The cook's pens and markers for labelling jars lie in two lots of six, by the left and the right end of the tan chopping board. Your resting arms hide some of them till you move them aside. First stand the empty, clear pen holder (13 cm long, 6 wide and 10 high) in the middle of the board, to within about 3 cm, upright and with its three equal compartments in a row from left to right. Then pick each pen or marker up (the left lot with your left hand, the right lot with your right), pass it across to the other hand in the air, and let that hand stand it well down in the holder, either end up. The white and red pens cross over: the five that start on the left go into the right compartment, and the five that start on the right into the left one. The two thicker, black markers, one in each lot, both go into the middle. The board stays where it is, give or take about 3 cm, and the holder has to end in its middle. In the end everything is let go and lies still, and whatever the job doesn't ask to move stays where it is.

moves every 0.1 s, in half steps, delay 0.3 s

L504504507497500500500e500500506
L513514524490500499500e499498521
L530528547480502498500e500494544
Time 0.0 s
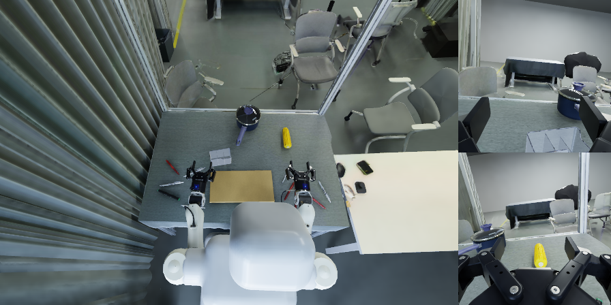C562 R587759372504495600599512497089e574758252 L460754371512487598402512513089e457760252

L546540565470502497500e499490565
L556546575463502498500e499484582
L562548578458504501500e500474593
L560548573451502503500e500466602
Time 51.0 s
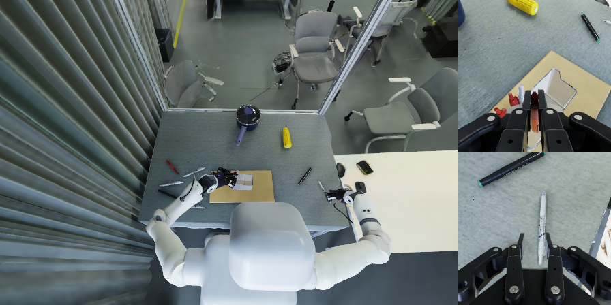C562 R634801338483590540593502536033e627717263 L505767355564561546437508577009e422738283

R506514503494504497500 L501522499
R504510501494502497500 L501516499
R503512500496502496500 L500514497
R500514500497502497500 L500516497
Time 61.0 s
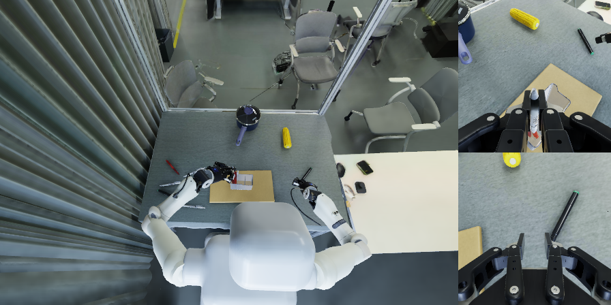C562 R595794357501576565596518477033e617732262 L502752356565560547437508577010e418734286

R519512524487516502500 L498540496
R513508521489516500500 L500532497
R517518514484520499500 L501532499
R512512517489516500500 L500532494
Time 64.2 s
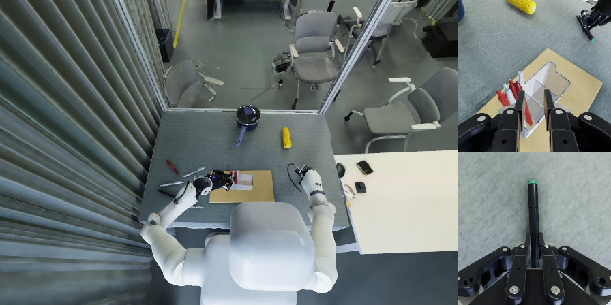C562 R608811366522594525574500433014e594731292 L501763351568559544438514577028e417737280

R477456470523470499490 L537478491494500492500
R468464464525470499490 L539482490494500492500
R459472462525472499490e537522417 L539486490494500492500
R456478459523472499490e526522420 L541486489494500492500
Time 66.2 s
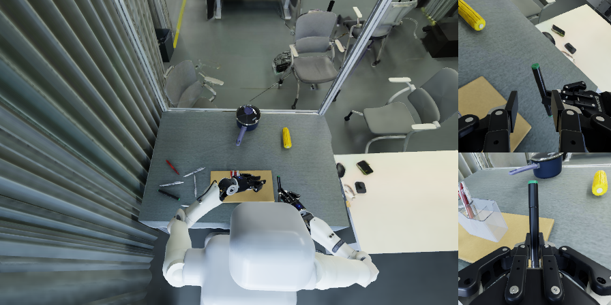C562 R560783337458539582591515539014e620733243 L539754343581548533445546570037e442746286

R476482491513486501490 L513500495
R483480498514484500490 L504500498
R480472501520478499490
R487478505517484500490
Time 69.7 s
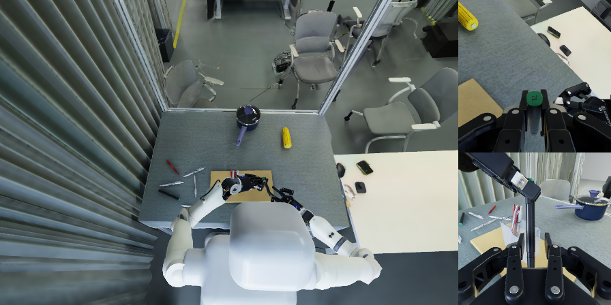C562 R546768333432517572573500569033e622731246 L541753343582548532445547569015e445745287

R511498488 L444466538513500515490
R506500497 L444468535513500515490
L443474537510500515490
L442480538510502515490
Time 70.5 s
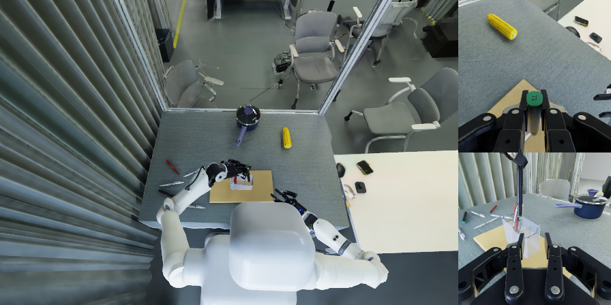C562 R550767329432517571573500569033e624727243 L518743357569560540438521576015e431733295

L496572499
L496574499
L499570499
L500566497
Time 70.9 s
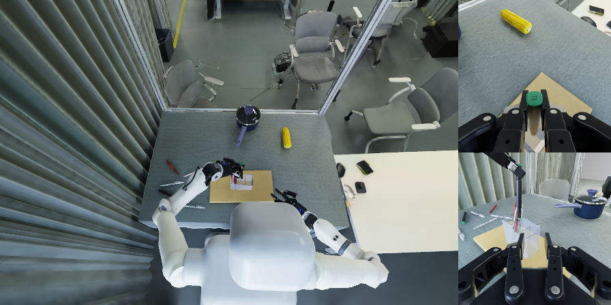C562 R550767330432517572573500569033e624727243 L513751360567562542438515577015e428733294

L500556497
L500548497
L500540497
L500536497
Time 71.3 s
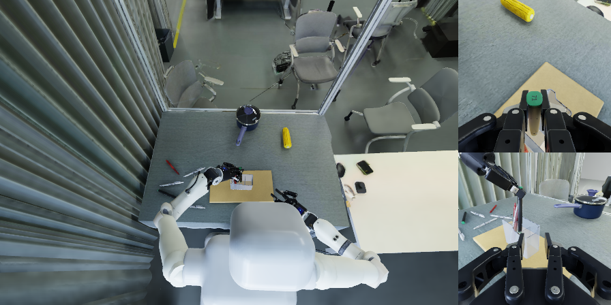C562 R550767330432517572573500569033e624727243 L512765360566562542438515577015e429737290

L501530499
L501528499
L500516500500500500514
L499506499500500500514
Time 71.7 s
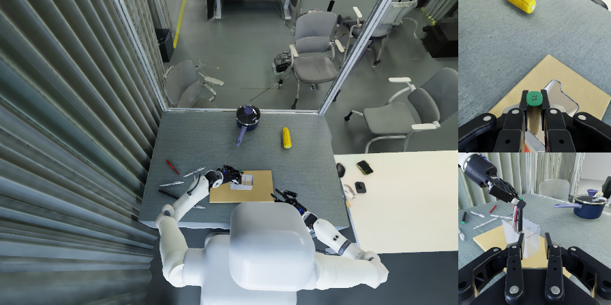C562 R550767330432517572573500569033e624727243 L512772360566562542438515577015e430739289

L500500500501500501512
hold
hold
hold
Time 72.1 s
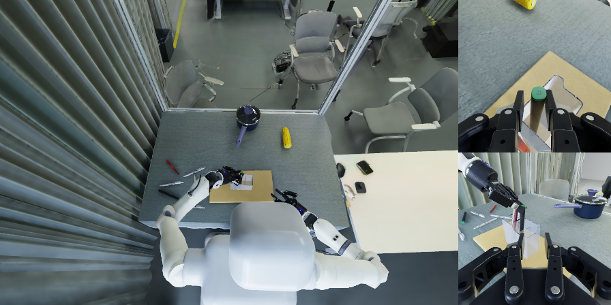C562 R550767330432517572573500569033e624727243 L512775360566562542437515577026e430740288

hold
L496484496499496501500
L491470495494492503500
R484498502497500500500 L483452492493488504500
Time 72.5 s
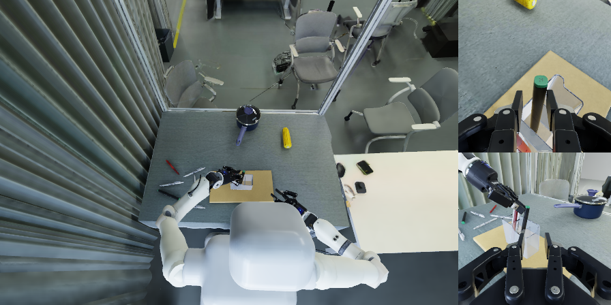C562 R550767330432517572573500569033e624727243 L512775360566562542437515577027e430739288

R468496505494498500500 L474440492493484504500
R454490508492496503500 L462444491493484504500
R451488511490496502500 L450454491492484506500
R448488511490496502500 L439472495492482506507
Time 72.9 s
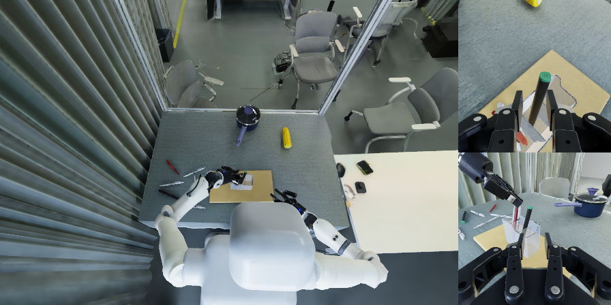C562 R548767330432519571573501569033e624728244 L510769358561566543432516571027e428738288

R445486511489496503500 L433486498492482506507
R445488511489496503500 L429502496490482507500
R447486513490496502500 L431510498490482507500
R447486510489494503500 L432518496490482507500
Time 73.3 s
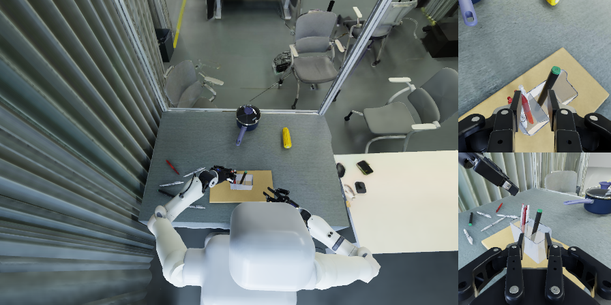C562 R539766331430524568571508570033e620732248 L499761357553572546423518561031e422736287

R447486510490494505500 L432520496492482506500
R448488511490496502500 L433524495492482506500
R445488511490496502500 L435528496490482507500
R445484511489496503500 L438532496489482506500
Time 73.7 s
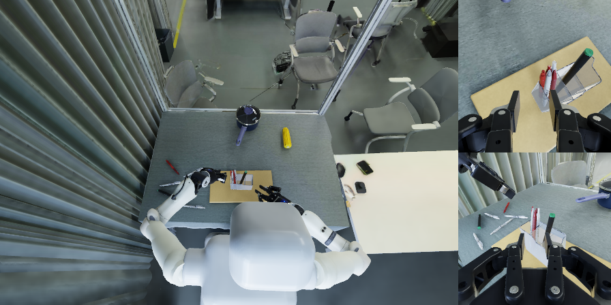C562 R528764333428529563569515571033e615737253 L485764356543577547415517549034e416734284

R447486510489496503500 L435534496489482506500
R447486510490494502500e457524528 L435538496489482509500
R447488510490494502500e456522530 L439540497489482509500e494508480
R447486513489496503500 L443544496489482506500e498510482
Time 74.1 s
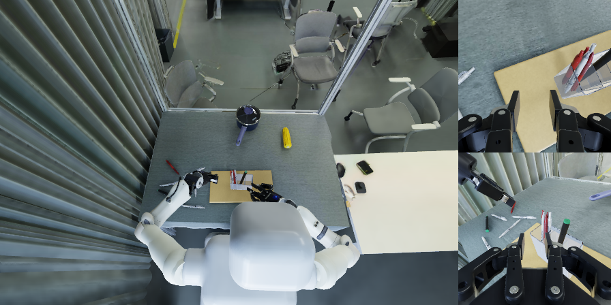C562 R517762336426534558566523571033e608741260 L471770355532583546408516536034e412733279

R447488513489496503500 L449550493490482505500
R445488511490496502500 L450552494490482507500
R447488510490496502500 L453554494490482507500
R447486510489496503500 L457556496489482506500
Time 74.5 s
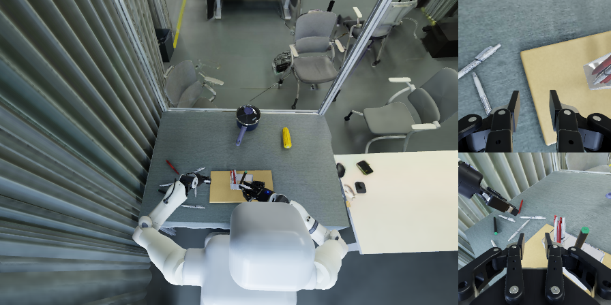C562 R507760337424537553564529571033e601745266 L460778355524587543404514524034e410734276

R448488511487496502500 L460560493489482506500
R447488510489494500500 L464556494490482507500
R449488510490494502500 L470552494489484506500
R468490505496498502500 L483532498494490503500
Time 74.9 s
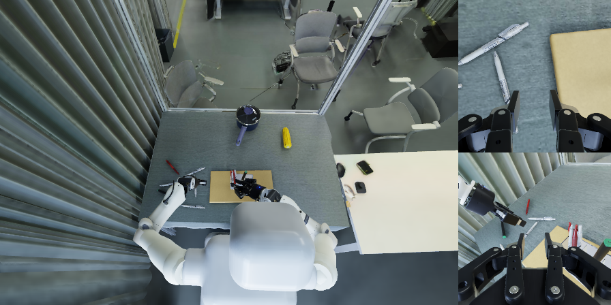C562 R496759340422541547562537569033e591746273 L449790354513591539401510509034e411736274

R470492505494498500500 L487526499494490503500
R468496505492496500500 L486530498493488504500
R470492505493496502500 L490526499493488504500
R477494503493498502500 L494520500493490504500
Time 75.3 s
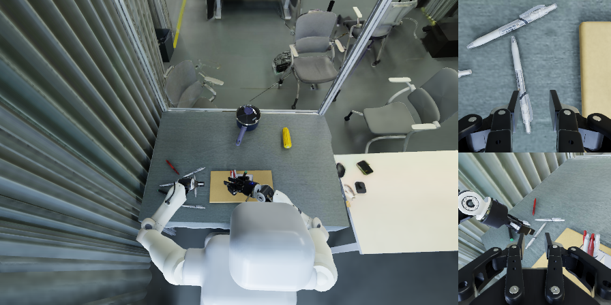C562 R489757341421543543560542568033e584746278 L445798353506594535400507499034e414738275

R480496503494498500500 L497518500494490503500
R480496503494498500500 L497516500494490503500
R484496502 L497512500497492503500
R486496503496498502500 L500512503497494503500
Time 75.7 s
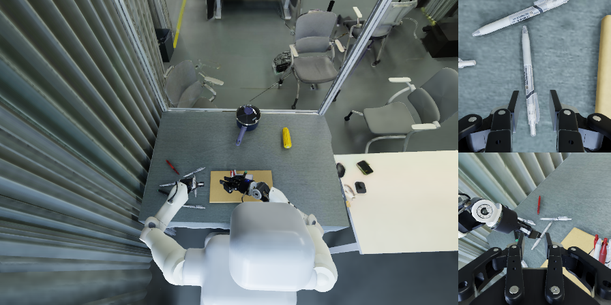C562 R484756342420545540558546567033e580746281 L443803352501595531400504492034e416739276

R486496503494498500500 L500514500496494502500
R483494503497498500500 L501514501496494502500
R487494502 L500510500
R494498500
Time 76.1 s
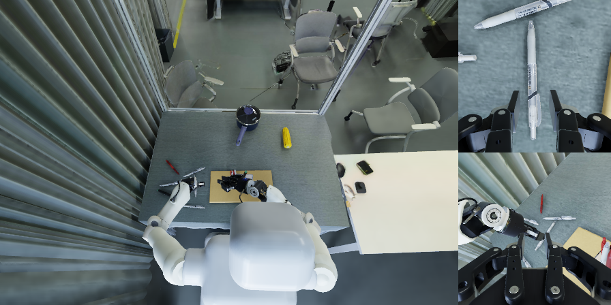C562 R481756342419546537558549566033e578745283 L442806352498596528401501486034e418740277

hold
hold
hold
L499506501
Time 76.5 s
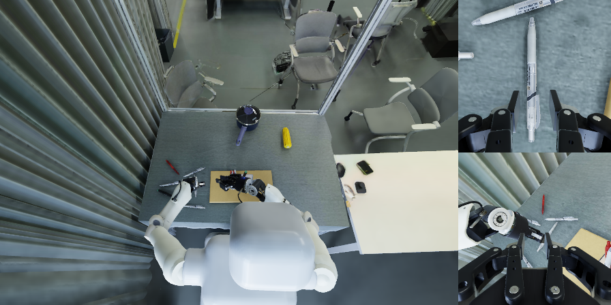C562 R480755343419546536557549566033e576745284 L442807352497596526401501484034e420740278

L500512500
L501512501
L501512499
L500512500
L501512499
L501512499
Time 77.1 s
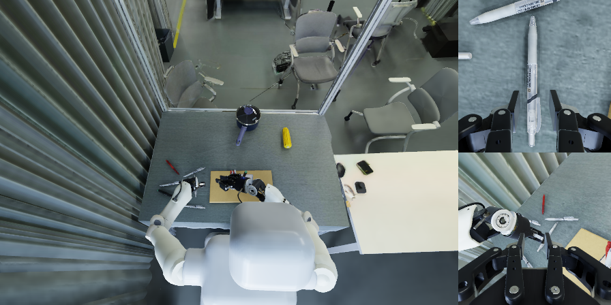C562 R479755343419546536557549566033e576745284 L442809353496596527401500484034e421741278

L501510499
L501508499
L500506500
L500508500
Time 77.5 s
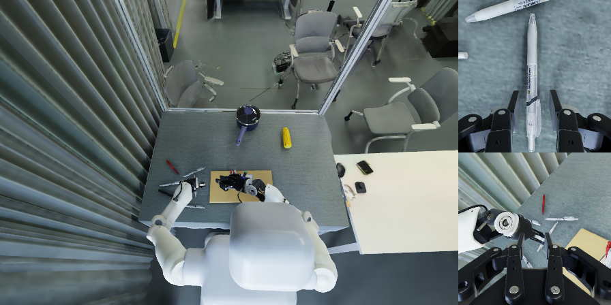C562 R479755343419546536557549566033e576745284 L442811353496596527401500484034e422741278

L500508500
L500500500
L500500500
hold
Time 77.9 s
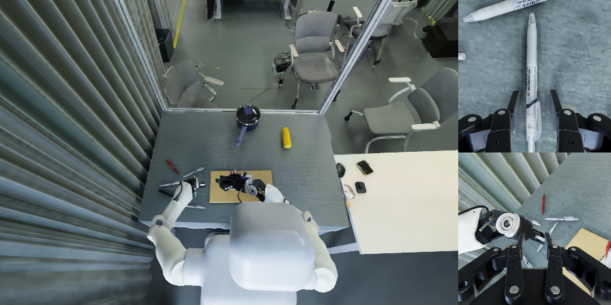C562 R479755343419546536557549566033e576745284 L442812353496596527401501484034e422742279

hold
hold
L501500499500500500466
L501500499500500500466
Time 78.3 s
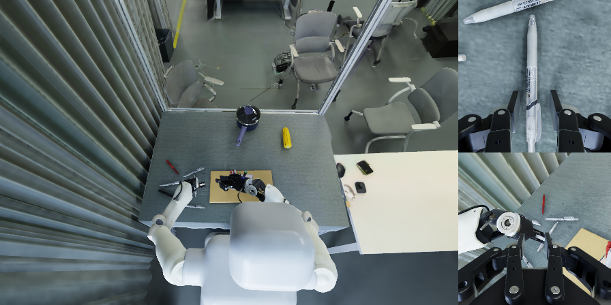C562 R479755342419546536557549566033e576745284 L442812353496596527401500484034e422741279

L501500499500500500479
L500500497500500500492
L499482499500500500492
L499464499500500500492
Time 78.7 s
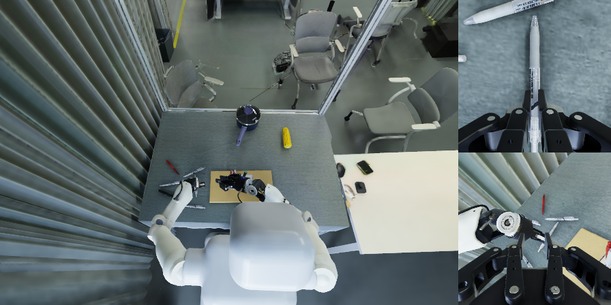C562 R479755342419546536557549566033e576745284 L442812353496596527401500484009e422741279

L501450501514510497492
L507446501527520492492
L510454487528522491492
L516458480527522492492
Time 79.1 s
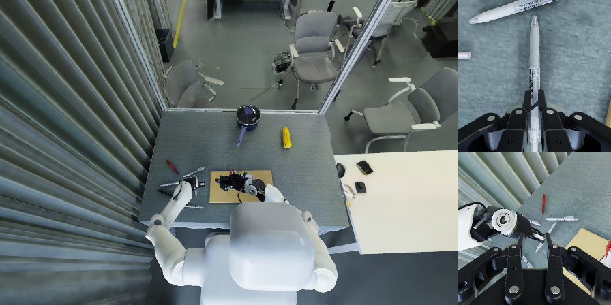C562 R479755342419546536557549566033e576745284 L443807353497596528401501485009e420740277

L523462475525524491492
L526464475527524489492
L529470472527522492492
L532474469527522492492
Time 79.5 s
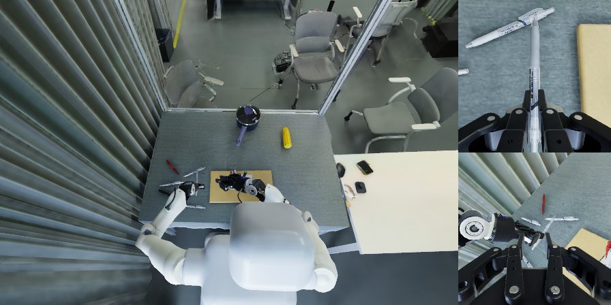C562 R479755342419546536557549566033e576745284 L447797351510588546400509503009e412739268

L533476468525522491492
L530478468525522491492
L535478469528522491492
L535478469527522492492
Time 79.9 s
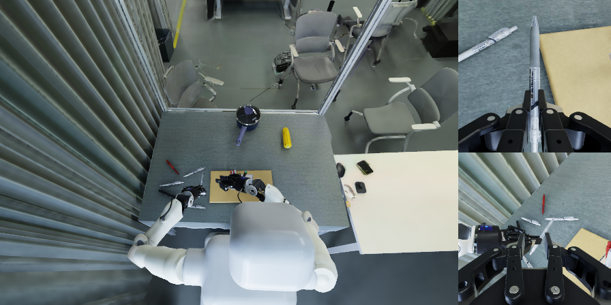C562 R479755342419546536557549566033e576745284 L455790346525576560404513523009e407738257

L535478469525524491492
L535474472525524491492
L536474474525522491492
L538470478527522492492
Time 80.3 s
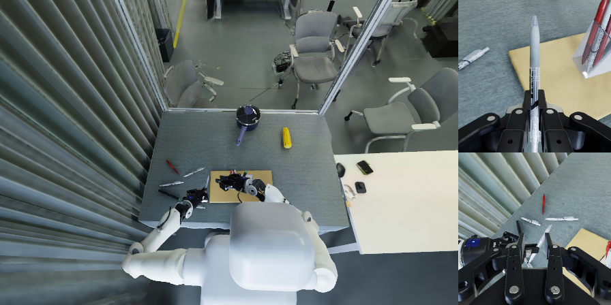C562 R479755342419546536557549566033e576745284 L462785340540560569410513541009e404737249

L535466483527524492492
L532462489525524491492
L515480495515512495492
L511480503515512495492
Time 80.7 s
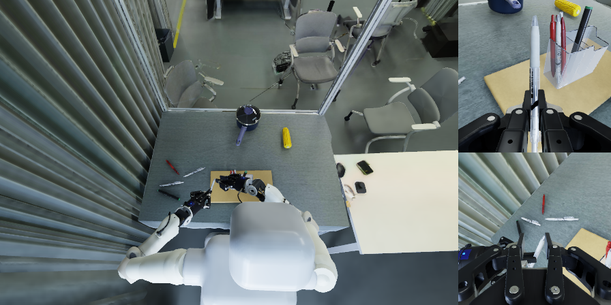C562 R479755342419546536557549566033e576745284 L472777335558540571421508561009e402735245

Re506494505 L516472504520516494492
Re506494505 L510476507515512495492
R503500503 L507482507507506498492
L506482508
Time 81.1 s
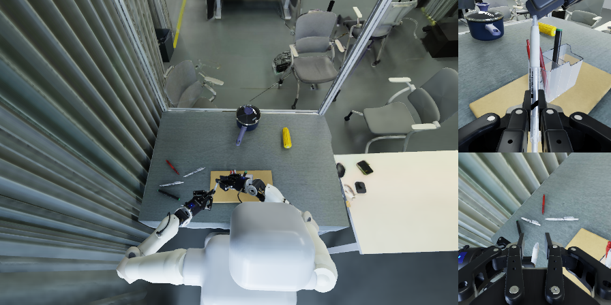C562 R479755342418546536557550566033e576745284 L476771335568528568429503570009e401734246

L507482507
L504484507
L503484506
L504482507
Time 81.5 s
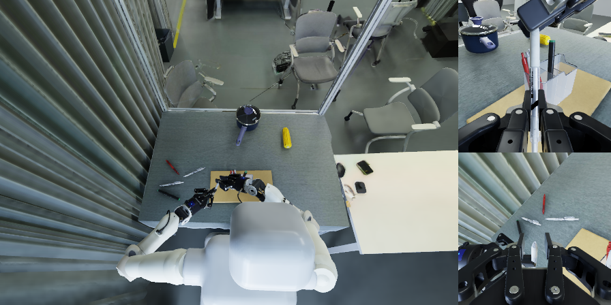C562 R479755342419546536557549566033e576744285 L477769335570526567431502572009e401734247

L503482508
L502486507
R500500500497500500466 L502492504
R500500500497500500466 L500494503
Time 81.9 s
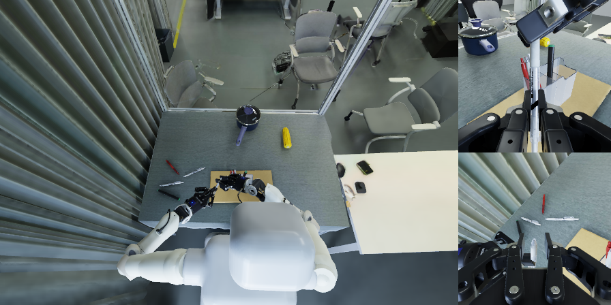C562 R479755342419546536557549566033e577744285 L478767336570526567431502572009e401734248

R500500500500500500479 L500494503
R501500501500500500490 L500494503
R500500500500500500490 L500494503
R500500500500500500490 L499496501
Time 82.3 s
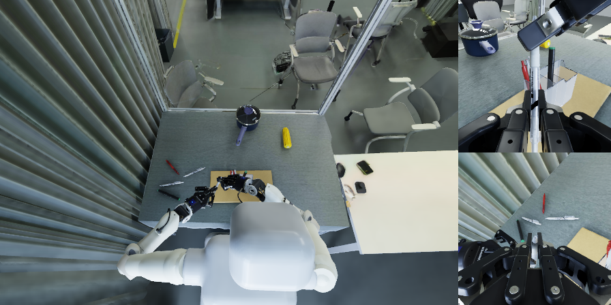C562 R479755342419546536557550565010e577744285 L478766337570526567431502572009e401734248

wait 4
L500498500501500499526
L500498500501500499526
L500502500500500500520
L501504499
L501504499
hold
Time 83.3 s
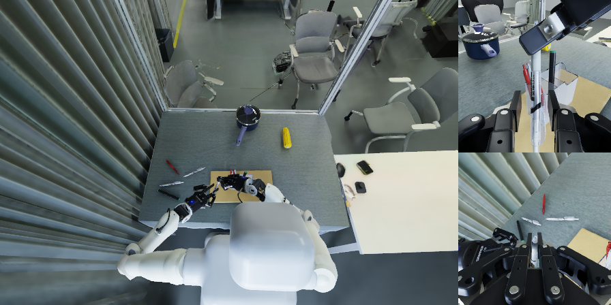C562 R479755343419546536557550566010e577744285 L478765337570524567431501572032e401734248

hold
R514494505503500497490 L488500489496504507500
R527486512505500491490 L477498478495508514500
R542474520511500488490 L467506477495512523500
R552466524512498487490 L463518478492514529500
R557466527511500486490 L461522483491516530500
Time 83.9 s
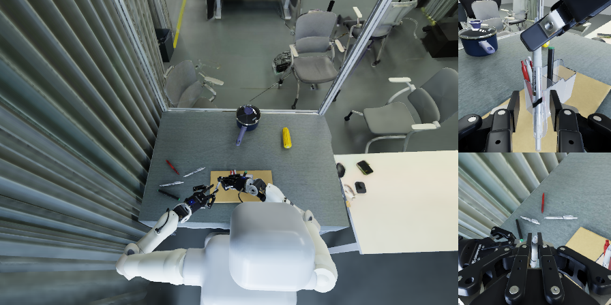C562 R481755343420547536558548566010e578743285 L477765336570528565432500573034e400732249

R556466528514500485490 L464524485491516530500
R556468528514500485490 L466528490490514531500
R559470528514500485490 L466530492490516531500
R559472528514500485490 L467530494491516530500
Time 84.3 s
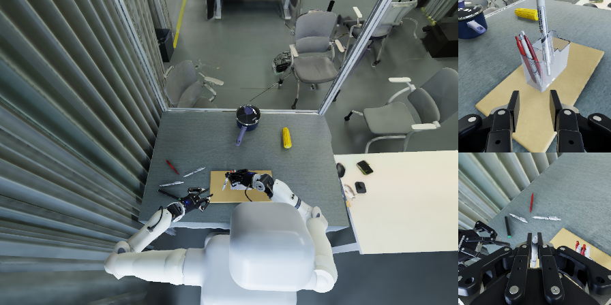C562 R491750347424553539562537569010e585739289 L470769331570546555441493580034e394724250

R560474527512500487490 L466530495492514529500
R560480527512498487490 L467530494491516530500
R560488527512498484490 L467532494491516530500
R557506527512500484490 L466530495491516530500
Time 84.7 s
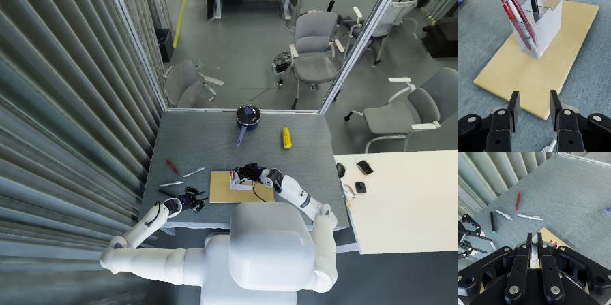C562 R505745353431558544565523572010e594732291 L463778328562567541455487588034e392719255

R554520524514500485490e524496487 L467532494491514530500
R533544512507500490490 L470530497492514529500
R513558504 L472532495491516530500
R500566500 L472532495491516530500e507492537
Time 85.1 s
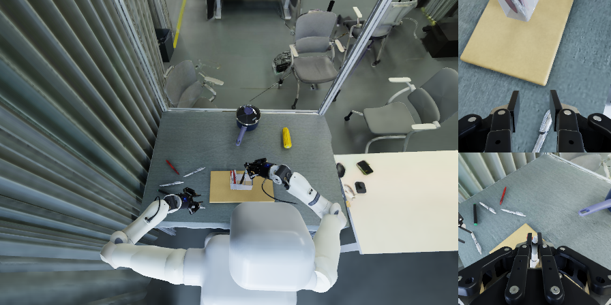C562 R517746358437561549566508575010e600729290 L456785326548582529469485594034e392718259

R499568499 L474532495491516527500e507490539
R497566500 L469532498491516530500
R497558500 L476530499492514529500
R496534499 L489518500496508516500
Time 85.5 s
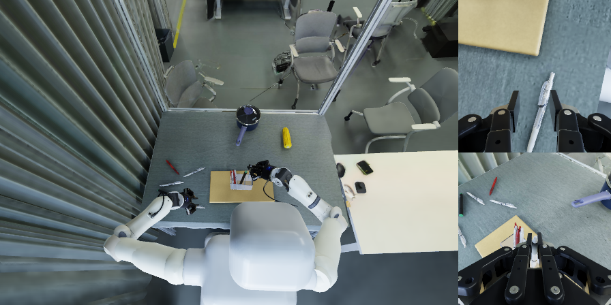C562 R519757359439561549566507574010e600732287 L451792323534592519481487597034e394718264

R496528499 L490520499495510514500e508492532
R496530502 L484526496494512521500e511490541
R497528500 L486518503495510520500
R497520500 L493516504495508517500
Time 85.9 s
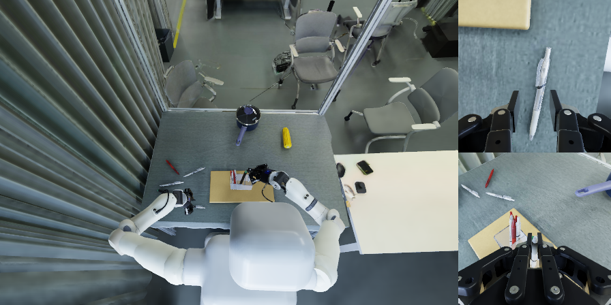C562 R519767359439562549567507574010e599735285 L446798322519597511492490599034e396719270

R497518500 L496516502495508517500
R496516499 L500514500495510514500e515492536
R496512499 L500512500496508510500e511484535
R497512500 L499508507497506511500
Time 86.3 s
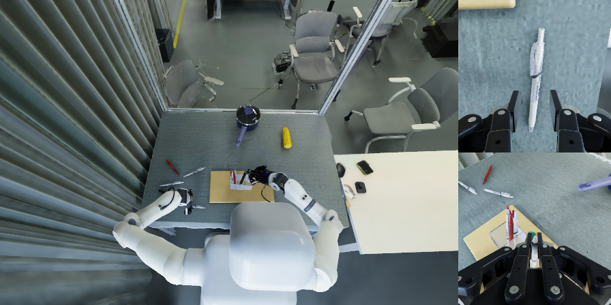C562 R519772359439562549567507574010e598736284 L443803322505600506500494600034e399719276

R497514500 L499510504497506511500
R497514500 L501514501496506510500
R497508500 L501510501497504506500e512488528
L504502501e505484521
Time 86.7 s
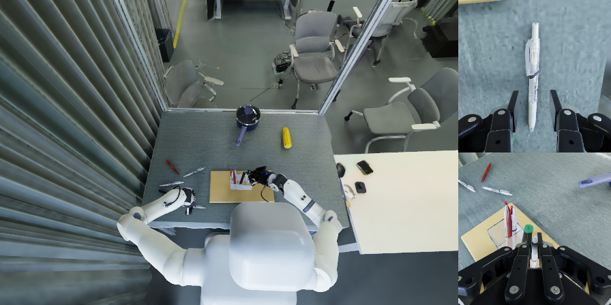C562 R519775359439562549567507574010e597737284 L442806321496600502506498600034e401718282

R497498500 L497496506
R496498499
R496498499
hold
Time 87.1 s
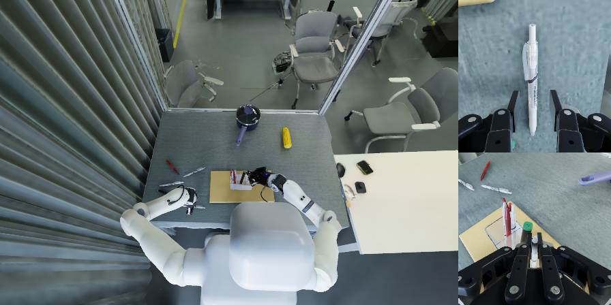C562 R519777359439562549567507574010e597737283 L443808321493600501509500600034e404717285

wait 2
R499500501500500500514 L500508500
R500500500500500500513 L500518500
R506484497500500500510 L501522499
R508470494 L503522497e512496517
R513458493 L501516499499498501481e509490520
R513452493500502503500 L499506504500500503481
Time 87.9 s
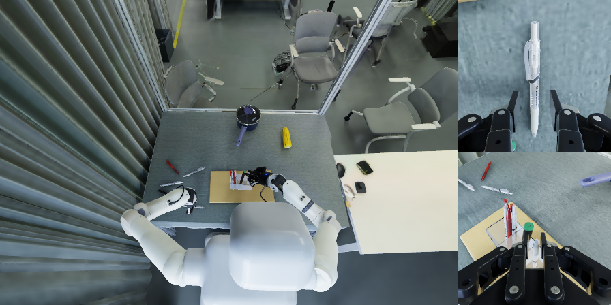C562 R518776359438562549566507575021e597737283 L442809322493600501509499600034e404718286

R501450490496502507500 L502502504501500501473
R491452486493500510500 L500502500500500500483
R476458485493500510516 L500484500501500499492e495476511
R470468485495502509516 L500466500501500499492e488464510
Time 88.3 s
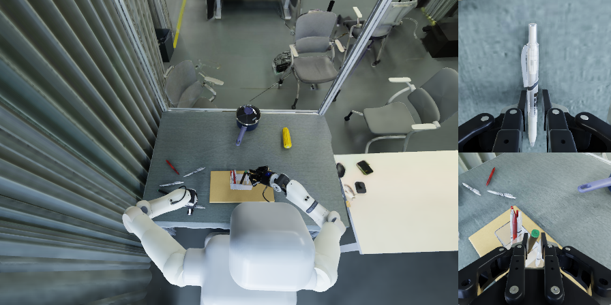C562 R519768357437561548566509574022e600735283 L443812321492600501508500600014e405717288

R459474483493500510510 L504448507505490486492
R456478483492500512500 L512442508509480473492
R453482483492500512500 L517444511511476471492
R451486484493500510500 L527448512511476471492
